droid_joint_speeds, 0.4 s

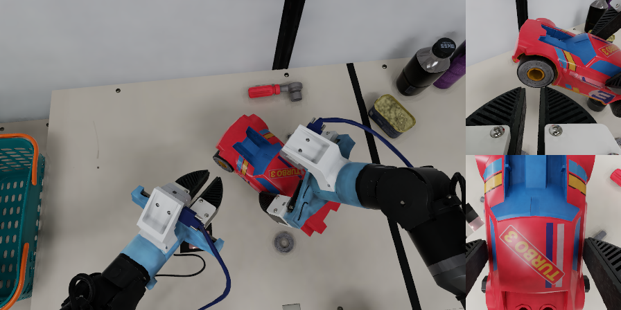R joints 9 77 -61 28 52 -51, 318 -147 170, 38 43 -82, 73 -68 -2, 95. L joints -49 81 -41 -24 -16 18, 317 -15 178, 71 -60 -38, -64 -77 3, 13. Camera 169 -44 723, 33 -3 -94, -11 -99 -1

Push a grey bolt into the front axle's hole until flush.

[0.00, 0.00, 0.00, 0.00, 0.00, 0.00, 0.44, 0.14, -0.16, -0.06, -0.43, 0.58, 0.57, 0.43]
